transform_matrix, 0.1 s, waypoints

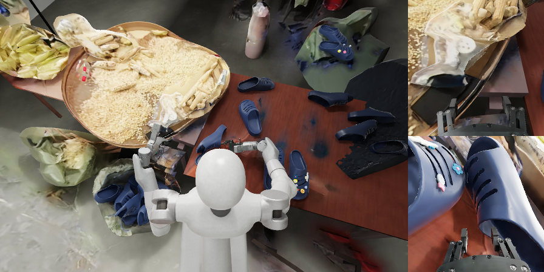R 472 -57 49, 12 91 -39, 81 13 57, 37. L 462 317 203, 78 -22 -58, -27 -96 0, 70. Camera -155 39 1390, 47 3 -88, 3 -100 -2
right matrix: -0.571 0.812 0.122 0.472 0.384 0.133 0.914 -0.057 0.725 0.569 -0.387 0.049; gripper: 0.037
left matrix: 0.558 -0.274 0.784 0.462 -0.162 -0.962 -0.221 0.317 0.814 -0.004 -0.581 0.203; gripper: 0.070

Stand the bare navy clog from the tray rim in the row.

right matrix: -0.564 0.815 0.132 0.477 0.387 0.120 0.914 -0.022 0.729 0.567 -0.383 0.036; gripper: 0.038
